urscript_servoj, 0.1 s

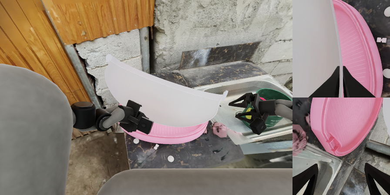R joints -15 85 -32 -101 -53 -41 8, 448 -312 184, 45 60 -66, 31 58 75, 69. L joints -36 72 -68 -127 -25 -3 -19, 401 65 191, 33 -65 -68, -66 36 -66, 5. Torso joints 706. Base. Camera 65 60 663, 69 0 -72, 0 -100 -1
servoj([-0.2672, 1.4900, -0.5548, -1.7647, -0.9206, -0.7124, 0.1466]) # right
rq_move(60) # right
servoj([-0.6223, 1.2645, -1.1816, -2.2139, -0.4286, -0.0533, -0.3275]) # left
rq_move(242) # left
set_torso([0.706])
set_base([0.000, 0.000, 0.0000])

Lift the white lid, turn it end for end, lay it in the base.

servoj([-0.3309, 1.4091, -0.4970, -1.7618, -0.9867, -0.8899, 0.1123]) # right
rq_move(56) # right
servoj([-0.6425, 1.2834, -1.1155, -2.1048, -0.4410, -0.3272, -0.3660]) # left
rq_move(255) # left
set_base([0.000, 0.000, -0.0003])
